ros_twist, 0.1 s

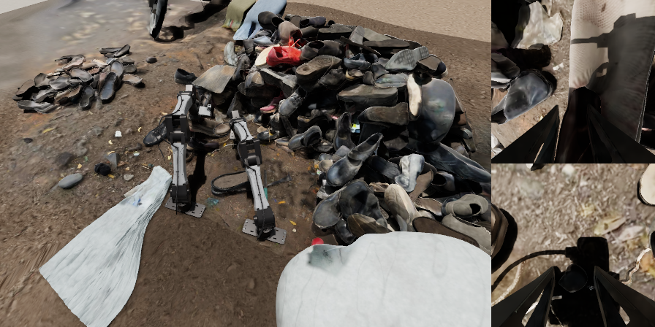R 531 96 13, 43 9 -90, 14 -99 -3, 57. L 534 372 113, 41 8 -91, -86 -31 -41, 41. Camera -414 -250 1008, 60 20 -78, 31 -95 0

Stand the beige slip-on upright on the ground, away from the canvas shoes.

right_twist: {linear: {x: -0.036, y: 0.006, z: 0.004}, angular: {x: -0.01, y: 0.09, z: -0.04}}
right_gripper: {position: 0.057}
left_twist: {linear: {x: -0.010, y: -0.002, z: 0.026}, angular: {x: -0.03, y: 0.00, z: -0.04}}
left_gripper: {position: 0.040}
